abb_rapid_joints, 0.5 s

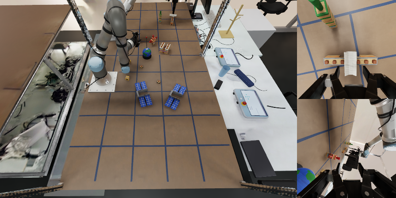R joints 103 -55 147 -255 -41 -119, 342 49 191, 43 88 -20, -14 29 95, 55. L joints -59 -140 -53 -75 90 -137, 764 675 111, 1 0 -100, 20 98 1, 68. Camera 434 -1131 991, -1 49 -87, 100 -1 -1
T_ROB_R: MoveAbsJ [103.0,-54.8,147.4,-254.8,-40.5,-119.1], vmax, fine, tool0;
T_ROB_R: g_MoveTo 55.3;
T_ROB_L: MoveAbsJ [-58.8,-140.0,-53.5,-75.1,89.9,-137.5], vmax, fine, tool0;
T_ROB_L: g_MoveTo 67.7;

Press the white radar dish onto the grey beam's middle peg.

T_ROB_L: MoveAbsJ [-58.9,-141.3,-55.0,-72.6,89.9,-137.5], vmax, fine, tool0;
T_ROB_L: g_MoveTo 68.0;
